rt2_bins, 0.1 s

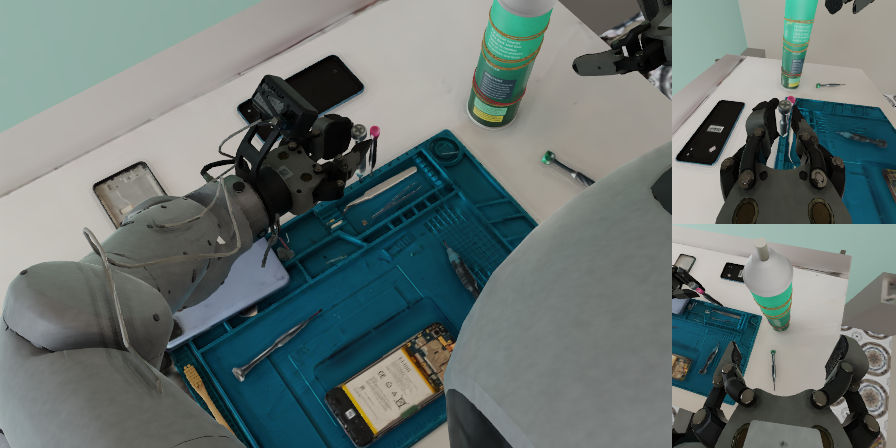R 352 -352 198, 78 20 -59, 24 -97 0, 121. L 441 -82 109, 9 -99 -13, -99 -10 8, 16. Camera 29 236 858, 39 -28 -88, -58 -82 0

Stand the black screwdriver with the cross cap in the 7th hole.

0 128 128 128 128 128 128 0 128 128 127 128 128 128 235
